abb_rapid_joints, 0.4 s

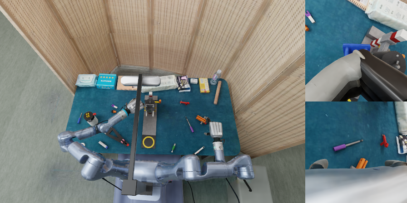R joints 3 -65 2 -94 -88 87 -7, 325 -404 194, 45 40 -80, 87 0 49, 96, tips -13 75 142, -19 157 146, -29 85 92, -45 83 82, -60 78 70. L joints -31 -82 -46 -109 64 18 93, 443 89 228, 45 1 -90, 45 -87 22, 38, tips -2 90 120, 16 122 145, 19 65 66, 34 65 59, 50 71 53. Camera -83 -48 1322, 46 2 -89, 5 -100 0
T_ROB_R: MoveAbsJ [3.4,-65.0,2.3,-93.9,-87.5,86.5,-6.7], vmax, fine, tool0;
T_ROB_R: g_MoveTo 96.0;
T_ROB_R: Set_thumb [-13.1,75.2,142.4];
T_ROB_R: Set_index [-19.5,157.3,145.8];
T_ROB_R: Set_middle [-29.5,84.8,92.0];
T_ROB_R: Set_ring [-45.0,82.8,82.1];
T_ROB_R: Set_little [-60.1,78.1,70.3];
T_ROB_L: MoveAbsJ [-31.2,-82.1,-45.5,-108.9,63.9,18.2,93.1], vmax, fine, tool0;
T_ROB_L: g_MoveTo 38.4;
T_ROB_L: Set_thumb [-1.7,90.3,119.8];
T_ROB_L: Set_index [15.7,121.8,144.6];
T_ROB_L: Set_middle [18.6,65.1,66.1];
T_ROB_L: Set_ring [33.8,65.4,59.1];
T_ROB_L: Set_little [49.9,71.2,53.2];

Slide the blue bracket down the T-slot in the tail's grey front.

T_ROB_L: MoveAbsJ [-38.4,-81.4,-40.9,-111.4,66.5,22.8,103.4], vmax, fine, tool0;
T_ROB_L: g_MoveTo 0.0;
T_ROB_L: Set_index [15.8,121.6,144.6];
T_ROB_L: Set_little [49.9,71.3,53.2];
